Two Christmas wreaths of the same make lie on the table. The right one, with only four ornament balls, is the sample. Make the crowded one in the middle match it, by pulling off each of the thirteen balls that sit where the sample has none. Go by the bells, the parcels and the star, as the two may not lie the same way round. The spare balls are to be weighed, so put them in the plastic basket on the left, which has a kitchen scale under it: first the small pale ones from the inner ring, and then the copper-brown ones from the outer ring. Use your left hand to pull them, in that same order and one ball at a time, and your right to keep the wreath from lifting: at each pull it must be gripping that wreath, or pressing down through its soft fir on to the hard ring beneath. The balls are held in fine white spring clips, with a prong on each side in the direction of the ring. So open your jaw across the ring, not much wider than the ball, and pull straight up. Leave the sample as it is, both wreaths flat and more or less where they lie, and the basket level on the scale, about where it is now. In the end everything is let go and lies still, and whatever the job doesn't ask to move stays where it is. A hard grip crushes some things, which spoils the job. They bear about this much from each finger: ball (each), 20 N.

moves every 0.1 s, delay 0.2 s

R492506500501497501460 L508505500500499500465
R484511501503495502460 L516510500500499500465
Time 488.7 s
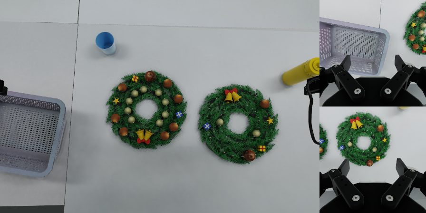C581 R600618278502600502600499492087e600578162 L398624279501600501600499502087e398579162

R469523502506489503460 L533519501500497500465
R457532501508485505460 L546527502500496500480
R445541497510480506460 L559534502501495500495
R440545493511478507460 L566539502501494500500
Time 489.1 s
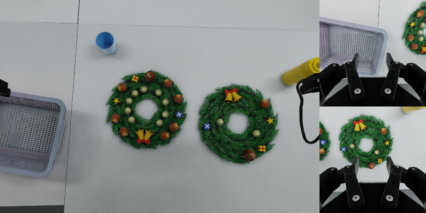C581 R595622281500600505600500497049e600578161 L403627279501600500600499503055e399579162

R438547490512477507471 L568542501501493500500
R438548489513477507485 L567543501501493500500
R440549489513476507500 L566543501501493501500
R441550490513476507500 L564543502501493501500
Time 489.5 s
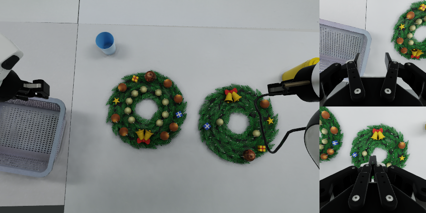C581 R576635284492599514598506518002e598577156 L423638279501600500600499508052e401579162

R442550491513476507500 L563544503501494501500
R442549492513477507500 L562544504501494501500
R443549493513477507500 L560545505501494502492
R443550495513477507500 L558545505501494502492
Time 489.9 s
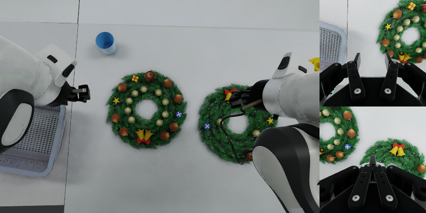C581 R557650284480595523591509542000e597576153 L444651279502600499599498515052e404580165

R443552499513477506500 L552542506501494502492
R443555502513477506500 L546539506501495502500
R445557504512477506500 L534532506502496502500
R447558505512478506500 L526526507502496502500
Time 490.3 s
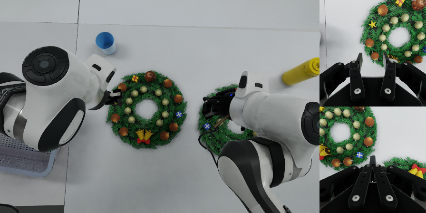C581 R538665282467590528578509562000e594577155 L462664278502600498598499521044e408582172

R455554506511480505500 L517519507502497502500
R462550507511482505500 L510515506502498502500
R472541506509486504500 L505508506502499502500
R479532507508489503500 L502503506503499502500
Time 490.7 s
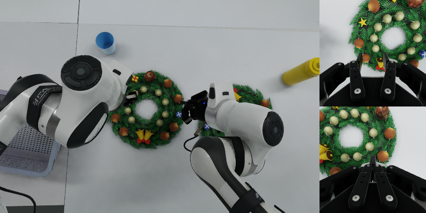C581 R523682283455584529562505579000e590580165 L470673278501600498597499524044e410584177

R486521508506492503500 L501500506503499502500
R490513508505493503500 L501499505503500502500
R494506508504496502500 L501499505502500502500
R497501508503498502500 L501499504
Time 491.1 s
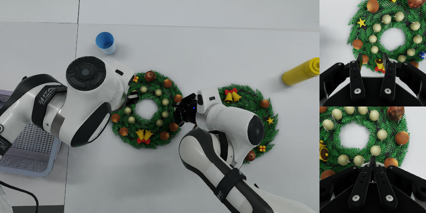C581 R517693282450582529552502585000e587583172 L471674279501600498597499525044e410585178

R498498508 L502499504
R498497507 L502499503
R498498507 L501499503
R498498507 L501500502
